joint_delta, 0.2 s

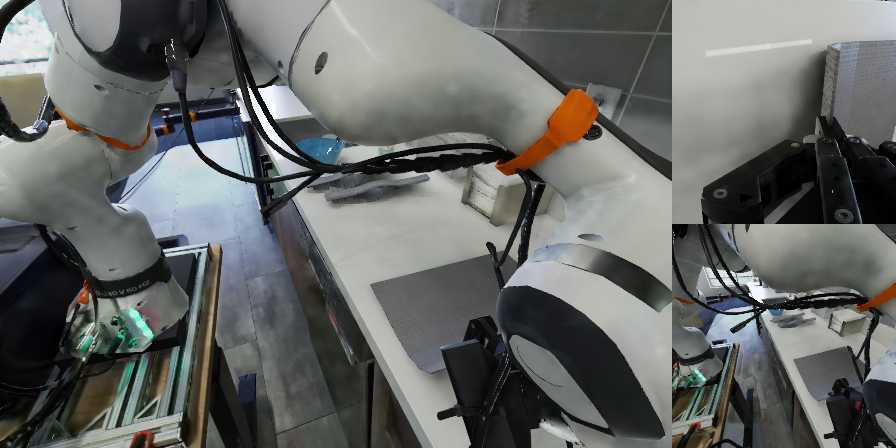R joints -29 46 -18 -84 39 91 -65, 504 -292 41, -4 67 -74, -6 73 68, 3. Camera 275 -537 475, 16 82 -55, 97 -22 -4

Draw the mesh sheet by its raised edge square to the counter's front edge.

R500493494501480485488497
